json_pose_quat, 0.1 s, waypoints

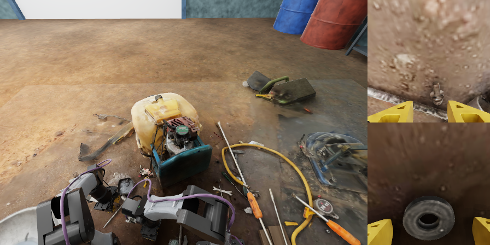R 104 66 263, 0 1 -100, 96 -27 0, 58. L 194 259 276, -5 -18 -98, 97 -24 -1, 23. Camera -84 -48 1106, 70 -4 -72, -5 -100 1
{"right": {"position": [0.104, 0.066, 0.263], "rotation": [0.001, -0.797, -0.605, -0.003], "gripper": 0.058}, "left": {"position": [0.194, 0.259, 0.276], "rotation": [0.053, 0.783, 0.615, -0.077], "gripper": 0.023}}

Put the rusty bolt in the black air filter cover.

{"right": {"rotation": [0.003, -0.798, -0.603, -0.003]}, "left": {"position": [0.198, 0.260, 0.273], "rotation": [0.056, 0.786, 0.611, -0.070], "gripper": 0.026}}
